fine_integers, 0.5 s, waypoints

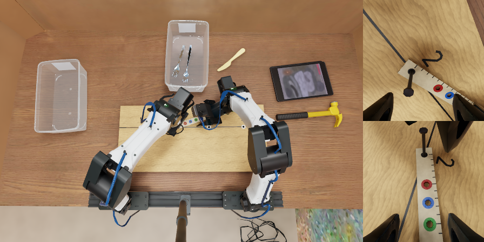R 329 -53 56, -21 69 -69, 96 27 -3, 49. L 311 40 86, 8 -5 -100, 84 -54 9, 58. Camera 145 0 919, 20 2 -98, 0 -100 -2
32872,-5275,5599,-14659,-19135,-6022,4905,31076,3964,8607,26855,14593,653,5788

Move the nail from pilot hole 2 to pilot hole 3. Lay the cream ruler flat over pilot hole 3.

33350,-4587,7045,-14010,-19071,-6782,5010,30273,4610,4507,27394,15398,-82,5766
